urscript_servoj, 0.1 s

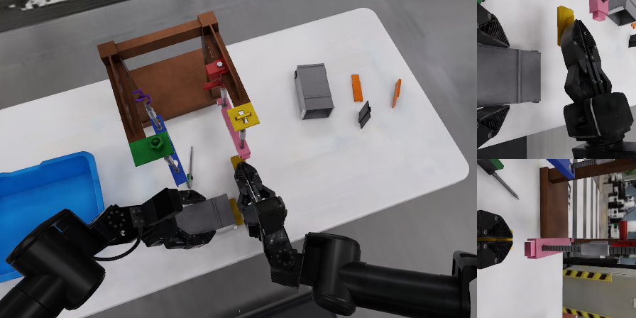R joints -13 -28 66 -91 -37 -10 -55, 460 -73 78, 94 1 -33, 1 -100 1, 3. L joints -43 45 -75 -91 24 13 -39, 389 38 54, 0 -70 -71, -100 0 0, 72. Camera 227 17 817, 33 -11 -94, -32 -95 0
servoj([-0.2304, -0.4922, 1.1532, -1.5905, -0.6427, -0.1697, -0.9554]) # right
rq_move(248) # right
servoj([-0.7520, 0.7833, -1.3108, -1.5909, 0.4165, 0.2325, -0.6891]) # left
rq_move(79) # left

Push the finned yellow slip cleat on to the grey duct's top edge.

servoj([-0.1876, -0.5150, 1.1794, -1.6588, -0.6019, -0.1710, -1.0132]) # right
rq_move(255) # right
rq_move(180) # left
